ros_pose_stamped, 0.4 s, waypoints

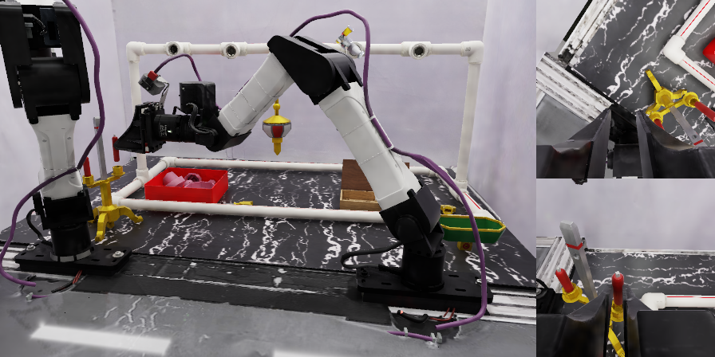R 192 298 189, -2 100 2, 100 2 -1, 11. L 139 426 260, 44 35 -83, 61 -79 -1, 29. Camera -589 -155 383, 94 15 -31, 16 -99 0
right_pose: {position: {x: 0.1923, y: 0.2977, z: 0.1888}, orientation: {x: -0.492, y: -0.497, z: -0.498, w: 0.512}}
right_gripper: {position: 0.0113}
left_pose: {position: {x: 0.1386, y: 0.4263, z: 0.2596}, orientation: {x: -0.904, y: -0.309, z: -0.277, w: 0.101}}
left_gripper: {position: 0.0291}

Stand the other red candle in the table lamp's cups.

right_pose: {position: {x: 0.1907, y: 0.2979, z: 0.1826}, orientation: {x: -0.493, y: -0.501, z: -0.494, w: 0.511}}
right_gripper: {position: 0.0000}
left_pose: {position: {x: 0.1386, y: 0.4263, z: 0.2597}, orientation: {x: -0.904, y: -0.308, z: -0.278, w: 0.101}}
left_gripper: {position: 0.0296}
